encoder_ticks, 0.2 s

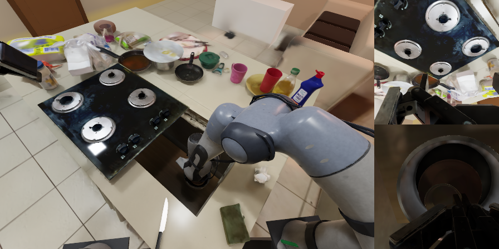R joints 36 78 -1 -100 4 169 87, 387 -58 99, -12 -8 -99, 81 57 -14, 6. L joints 5 -63 6 -158 3 126 7, 353 390 848, 51 3 -86, -2 100 2, 88. Camera 57 82 1077, 57 -10 -81, -10 -99 5
2461,2931,2038,909,2094,3975,3035,6,2100,1327,2116,248,2080,3485,2129,88

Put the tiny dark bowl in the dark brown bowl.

2463,3001,2037,984,2095,3972,3039,0,2100,1327,2116,248,2080,3485,2129,88
